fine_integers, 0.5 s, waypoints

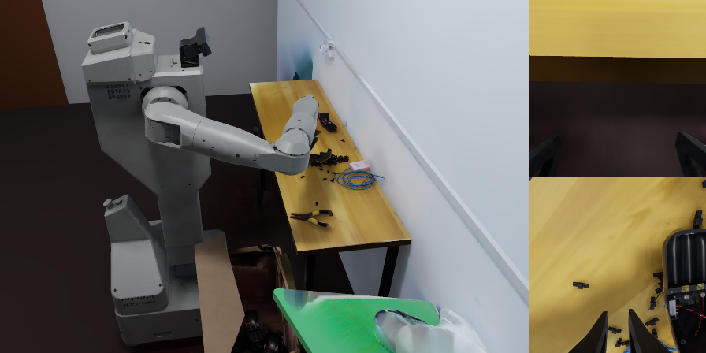R 534 7 86, -1 -2 -100, 72 69 -2, 17. L 366 252 -55, 78 1 -62, 2 -100 0, 89. Camera 133 -1592 1090, 12 82 -56, 99 -14 0
53422,689,8601,12310,28849,-393,1659,36640,25189,-5483,-28268,-238,-13623,8891

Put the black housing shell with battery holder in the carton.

57892,7850,9387,11513,28191,-2781,8101,36640,25189,-5483,-28268,-238,-13623,8891
